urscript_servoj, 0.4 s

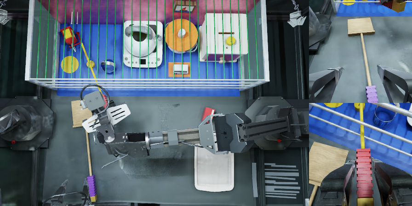R joints 5 51 -46 -43 73 81, 73 159 86, 62 28 -74, 41 -91 0, 23. L joints -57 25 4 25 109 -151, -197 241 112, 81 3 -58, 2 -100 -2, 53. Camera -1 -7 853, 9 -2 -100, 0 -100 2
servoj([0.0953, 0.8942, -0.7953, -0.7455, 1.2741, 1.4210]) # right
rq_move(158) # right
servoj([-0.9909, 0.4334, 0.0776, 0.4330, 1.8939, -2.6380]) # left
rq_move(30) # left

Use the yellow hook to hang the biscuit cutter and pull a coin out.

servoj([0.1388, 0.8582, -0.6746, -0.8741, 1.2220, 1.5504]) # right
rq_move(255) # right
rq_move(26) # left
